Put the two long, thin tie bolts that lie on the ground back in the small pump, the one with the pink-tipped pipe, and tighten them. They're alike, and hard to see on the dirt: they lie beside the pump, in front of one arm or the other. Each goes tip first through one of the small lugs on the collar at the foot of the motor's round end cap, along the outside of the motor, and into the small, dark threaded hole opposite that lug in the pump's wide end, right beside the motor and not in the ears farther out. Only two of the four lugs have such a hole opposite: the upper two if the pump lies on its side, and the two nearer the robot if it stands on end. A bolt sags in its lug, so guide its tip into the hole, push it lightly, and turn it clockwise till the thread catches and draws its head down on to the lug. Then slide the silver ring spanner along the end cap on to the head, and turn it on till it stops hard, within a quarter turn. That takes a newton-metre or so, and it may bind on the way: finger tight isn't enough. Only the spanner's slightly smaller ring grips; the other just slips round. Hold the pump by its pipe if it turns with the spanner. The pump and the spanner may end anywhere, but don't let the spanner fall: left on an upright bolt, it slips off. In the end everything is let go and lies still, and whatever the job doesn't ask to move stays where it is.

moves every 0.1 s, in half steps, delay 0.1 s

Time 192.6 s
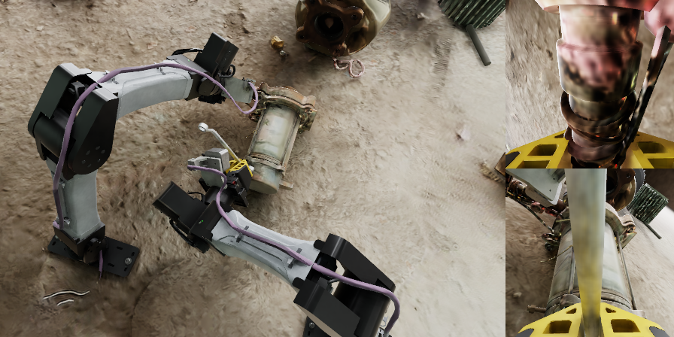C567 R511652320547519586579448468008 L495670385517578560481563425027

R564482478505498511492 L502492501
R547490489505498509492 L502494501
R535498492504498507492 L502492501
R527502492504498507492 L502492499
R526504491504498507492 L501492502
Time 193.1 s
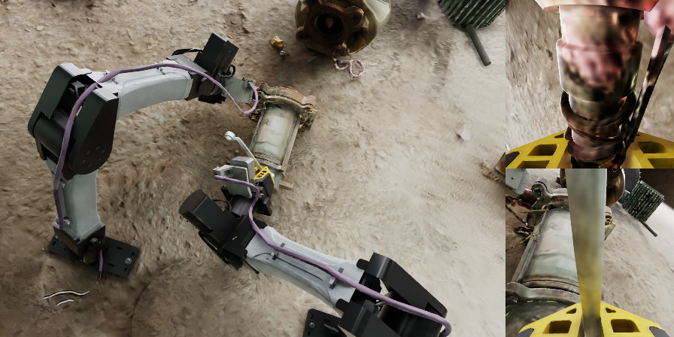C567 R522652316546519586580450468008 L495670385517578560481563425027

R523500494504498507492 L501492502
R520498497504498507492 L502494501
R516494500504498505492 L502494499
R515496500 L502492499
R512494499503498503492 L501492502
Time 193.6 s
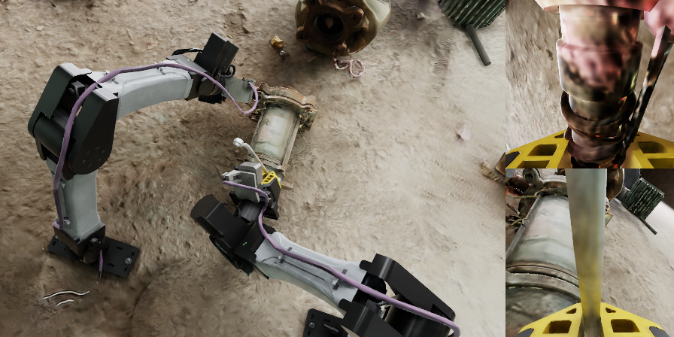C567 R526655315546519586580449468008 L495670385517578560481563425027

R509492504 L501492502
R509492510501500504492 L502492501
R509492510 L502492501
R506492507 L502494501
R501490502 L501492502
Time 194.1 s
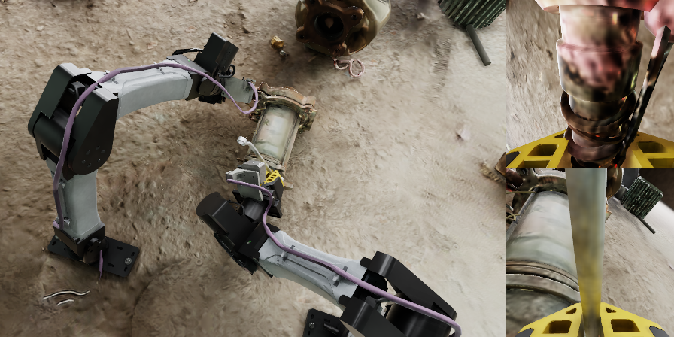C567 R528656316547520586579448468008 L495670385517578560481563425027

R498490501504498505492 L501492502
R498490501504498505492 L502494501
R498492501504498505492 L502494499
R500492500 L502492501
R502494499 L501494502
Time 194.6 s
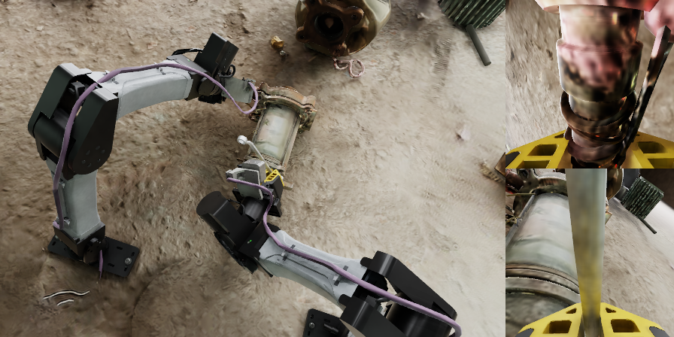C567 R528656316547520586580449468008 L495670385517578560481563425027

R503494497 L502492501
R504496499 L502494499
L501492502
L502492501
L502492499
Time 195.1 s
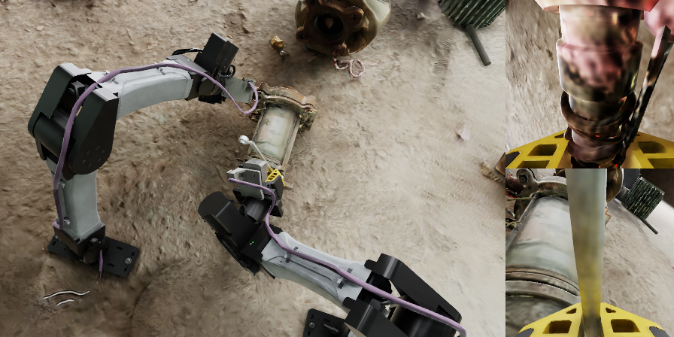C567 R528655316546519587581451468008 L495670385517578560481563425027

L502494501
L502492501
R499502502 L502492501
R500504506500502500492 L501494502
R500504506 L501492502
R497504505 L501492502
R495504504 L502492501
R495504504 L502492501
R495504504 L502492501
R495504504 L502494499
R495504504 L500494500
R495504504 L501492502
R495502504 L502494501
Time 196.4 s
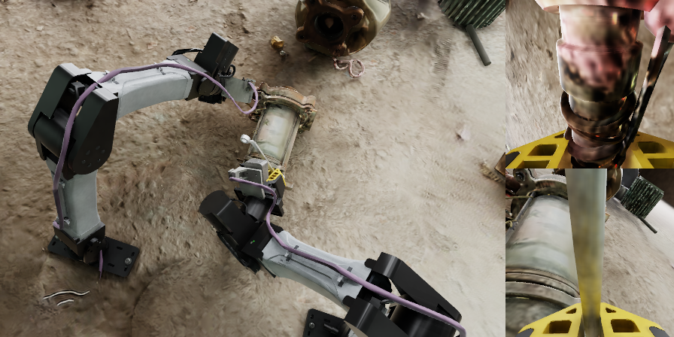C567 R529655317547519586581450467008 L495670385517578560481563425027

R496500501 L502494501
L501492502
L502492501
L502492501
L502494501
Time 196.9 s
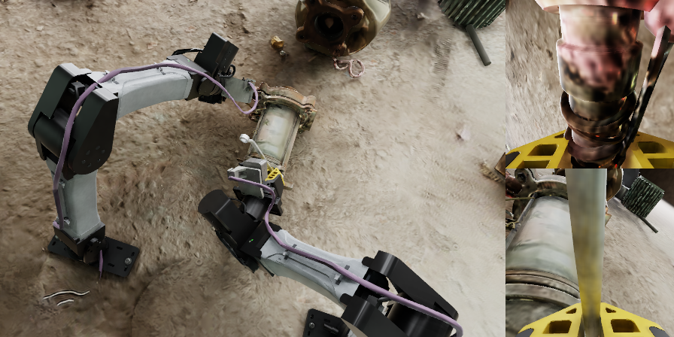C567 R528655317547519586581451467008 L495670385517578560481563425027

R501502502 L502492501
R500502506 L502492501
R500502506 L501494502
R499500504 L502492501
R501498504 L502492501
R501498504 L502494499
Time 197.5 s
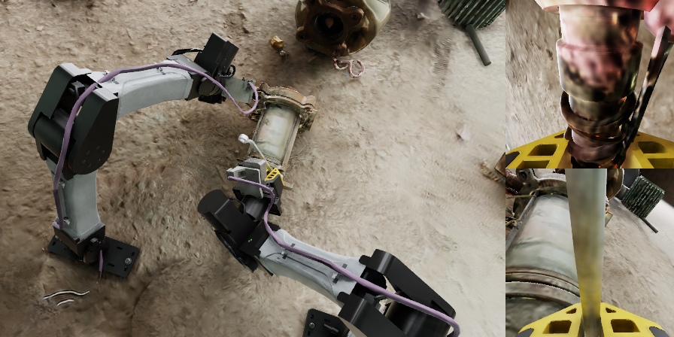C567 R528656317547520586581451467008 L495670385517578560481563425027

R501498504 L501492502
R501498504 L501494502
L502494501
L502492501
L500494500
L502492501
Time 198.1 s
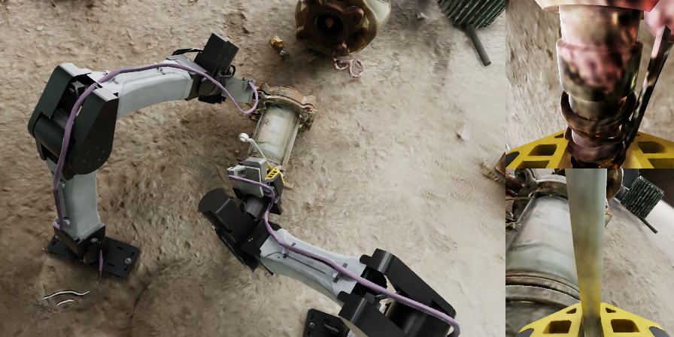C567 R528656318547519586581451467008 L495670385517578560481563425027

L502494499
L502492501
L502492501
R501502502 L502494501
R502502506 L500494500
R502502506 L502492501
L502494501
L502494499
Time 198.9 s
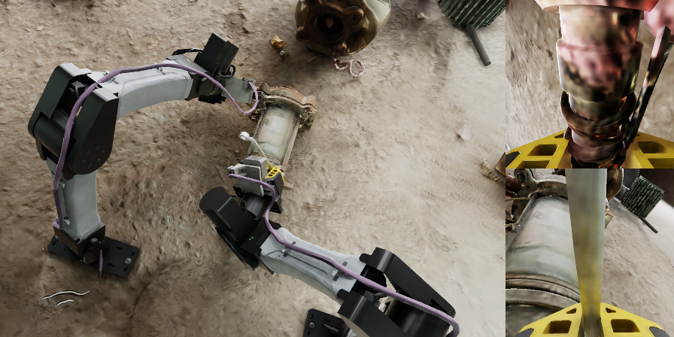C567 R528656319547519586581451467008 L495670385517578560481563425027

L502492501
L502492501
L501494502
L501492502
L502492501
L502494501
L502492501
L502492501
L501494502
L502492501
R499498502 L502494501
R498496507 L502494501
R502496508501500502492 L501492502
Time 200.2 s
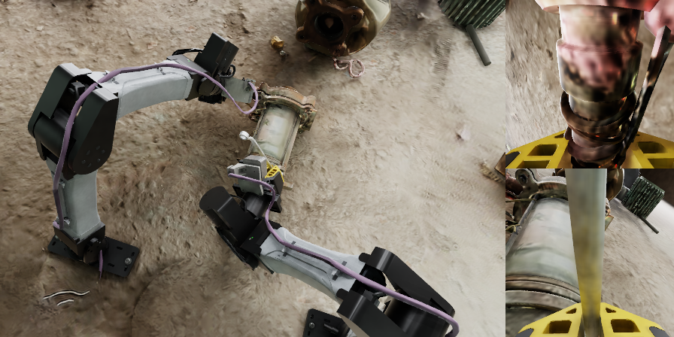C567 R528656319547519586581451467008 L495670385517578560481563425027

R505496509 L501492502
R505496509502500508492 L502492501
R507496509504500513492 L502492499
R506496507505498519492 L501492502
R508496506507498525492 L502494501
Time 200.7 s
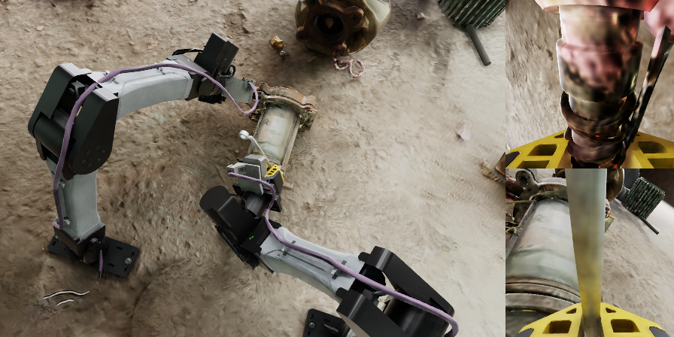C567 R528655319547519586581452467008 L495670385517578560481563425027

R510496506508498529492 L502494501
R510494506509496531492 L502492501
R510494506509496531492 L502492499
R509494502508494529492 L502494501
R507494502508496529492 L502494501
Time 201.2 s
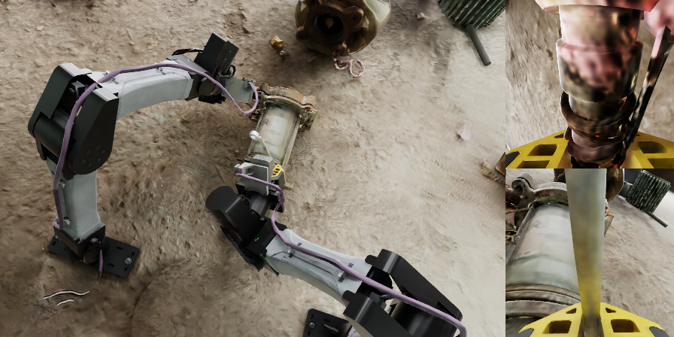C567 R529655319544520587586463465008 L495670385517578561481563425027

R507494502508496529492 L502494501
R507494502508496529492 L502492501
R509494502508494529492 L502492501
R511496501508494529492 L502492501
R513496501508496529492 L502492501
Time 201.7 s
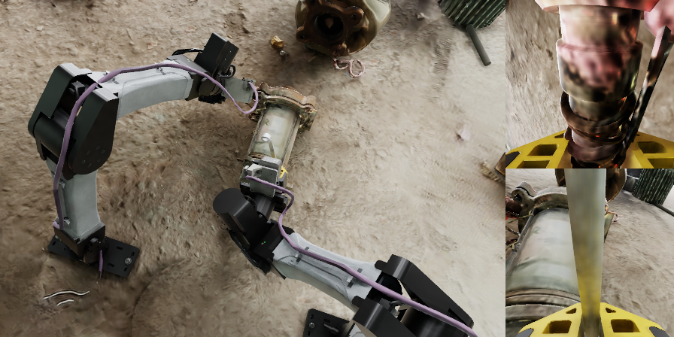C567 R530654319540522589590475465008 L495670385517578561481563425027

R511496501504498522492 L502492499
R509498502502498516492 L502492501
R507498502501498512492 L502494501
R507498502501498510492 L502494501
R507498502500498508492 L501492502
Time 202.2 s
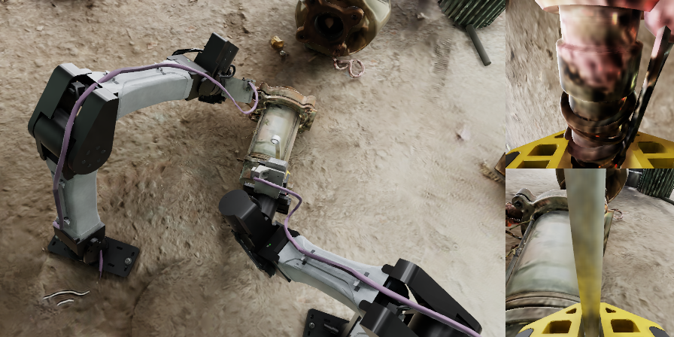C567 R531654319538522590592483466008 L495670385517578561481563425027

R507498502500498508492 L502492501
R505498503500498506492 L502492501
R505498503 L502492501
R505498503 L502492501
R502498501 L502492501
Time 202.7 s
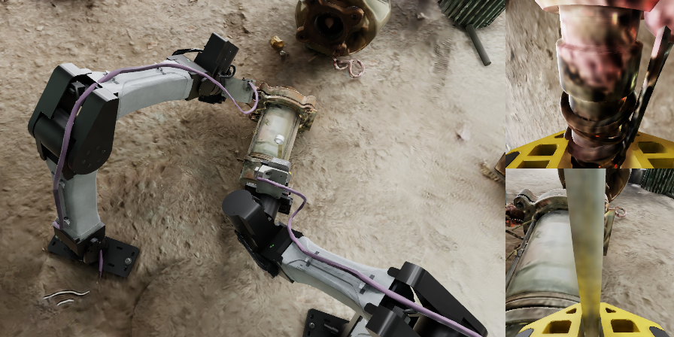C567 R531654319535524590593486467008 L495670385517578561481563425027

R502498501 L502494501
R502498501 L502492501
R502498501 L502492501
R502498501 L502492501
R502498501 L502494501
R502498501 L502492501
R502498501 L502492501
R499494504506498513492 L502492501
R494492508511492526492 L501494502
R497492505514492536492 L502492501
R501494504516492541492 L502492501
R503494503517494545492 L502492501
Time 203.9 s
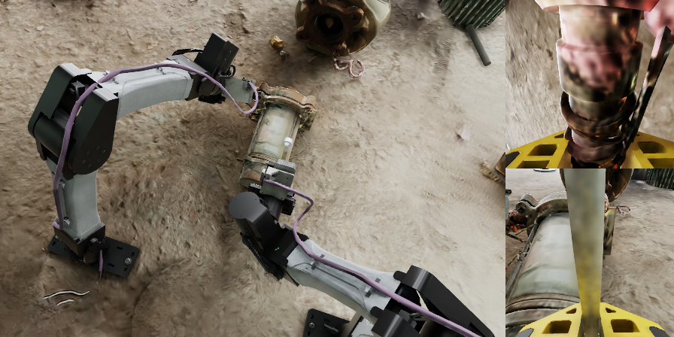C567 R532654318531524592595496469008 L495670385517578561481563425027

R503494503517494547492 L502492501
R503494503517494545492 L502492501
R503494503517494545492 L502494501
R501494504519494547492 L502494501
R501492504519494547492 L502492501
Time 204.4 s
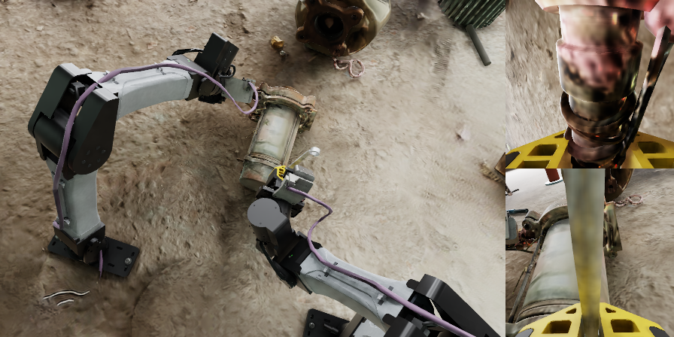C567 R535654318523523595593523472008 L495670385517578561481563425027

R501492504519492547492 L502492501
R502492506517492547492 L501494502
R502492506518492549492 L502492501
R502492506520492548492 L502494501
R501492504520494550492 L502492501
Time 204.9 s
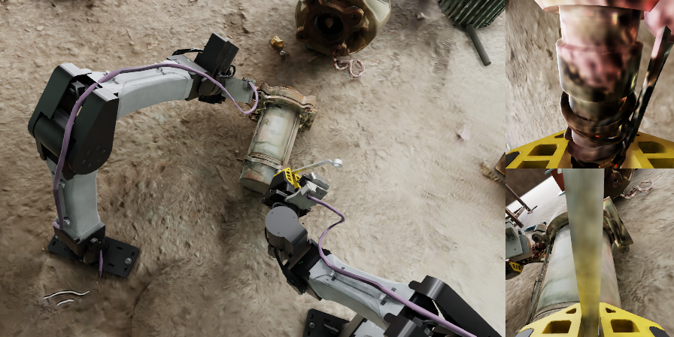C567 R537655317514519597585548478008 L495670385517578561481563425027

R501490504520494550492 L502492501
R499490504520494550492 L502492501
R501490504521494552492 L502494501
R503494503517498547492 L502492501
R503498503511502540492 L502494501
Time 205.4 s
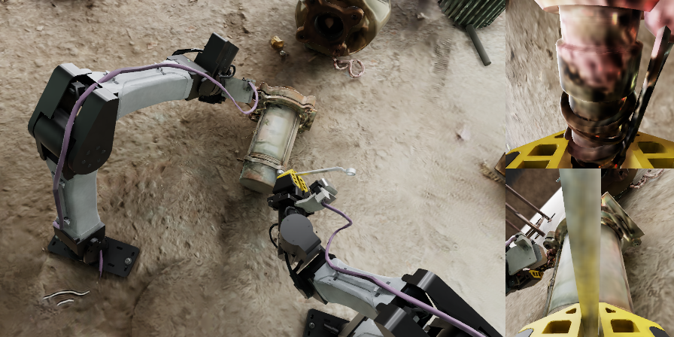C567 R539656317506514599575565486008 L495670385517578561481563425027

R505502503508504535492 L501492502
R507506502505506534492 L502492501
R505506503504506536492 L502494501
R505504503504506538492 L502492501
R505506503504506538492 L502492501
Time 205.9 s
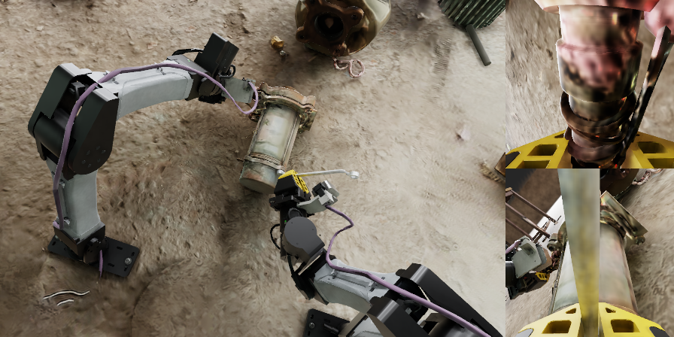C567 R539656316505512599571570488008 L495670385517578561481563425027

R505504503503506541492 L502494501
R505504503504506538492 L502494501
R503504503504506536492 L502494501
R503504503503506534492 L502492501
R503504503503506534492 L502494501
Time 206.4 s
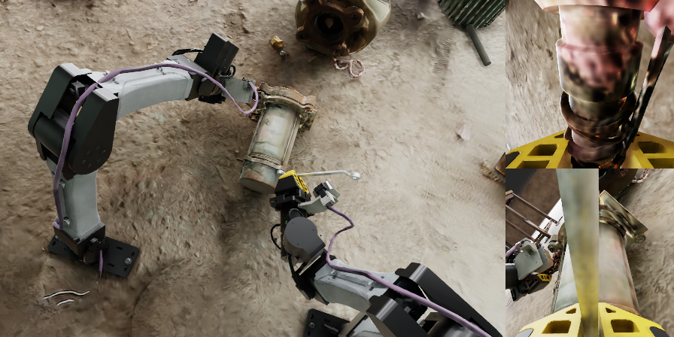C567 R539656316504512599569572488008 L495670385517578561481563425027

R503504503503506534492 L502494501
R503504503503506532492 L501492502
R503504503503506532492 L502492501
R503504503503506532492 L502492501
R503504503503506532492 L502492501
R503502503503506532492 L502494501
R503504503502506531492 L502494501
R503502503502506531492 L502494501
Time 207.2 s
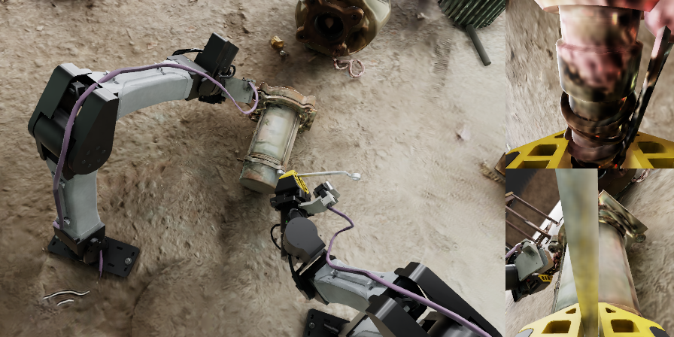C567 R539656316504512599568573488008 L495670385517578561481563425027

R503502503502506531492 L502494501
R505510503496508516492 L502492501
R504516501492510502492 L502494501
R502514501489510491492 L502494501
R499510502486510479492 L502492501
R497510503483510469492 L502492501
R497508503483508461492 L501494502
R495506504482508457492 L502494501
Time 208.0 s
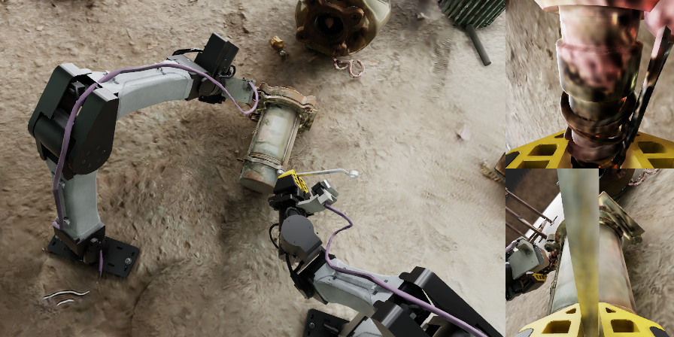C567 R539656316507514599572567485008 L495670385517578561481563425027

R495506504482506451492 L501494502
R494504502483506455492 L500494500
R492502500484506459492 L500494500
R491500496486506464492 L500494500
R490500493489504468492 L500494500
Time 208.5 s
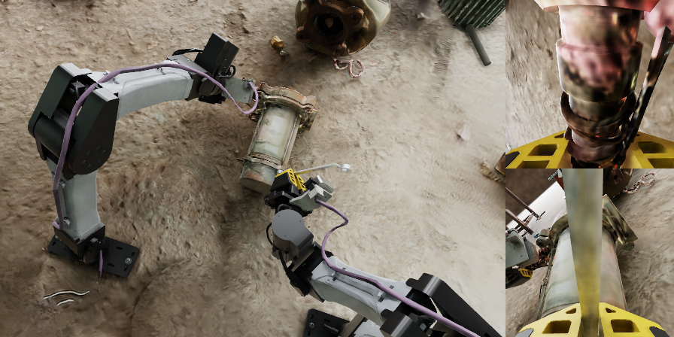C567 R538655317513518598581555479008 L495670385517578561481563425027

R489498489492500477492 L500494500
R487496485496498485492 L500494500
R490498480497498488492 L500494500
R493500475497498490492 L502494499
R494500477497498490492 L500494500
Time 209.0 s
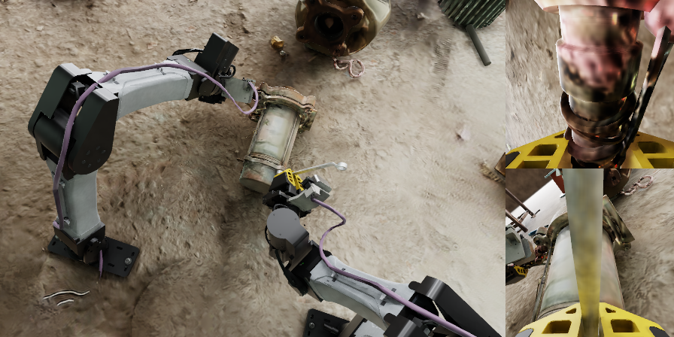C567 R537655316514519597582552478008 L495670385517578561481563425027

R497500480497500488492 L500494500
R498502486496500487492 L500494500
R499502488496500485492 L500494500
R499502488496500485492 L500494500
R499502488496500485492 L500494500
